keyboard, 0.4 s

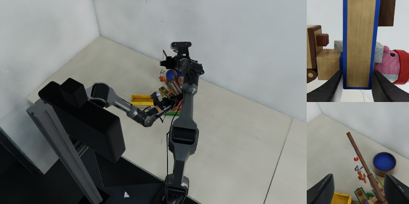R 88 791 843, -23 57 79, 97 16 17, 57. L 124 991 792, 78 1 62, 34 -85 -41, 31. Camera 1176, -1 79 61, 100 1 0

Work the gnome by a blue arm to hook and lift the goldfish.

L> d8 w2 q7 x6
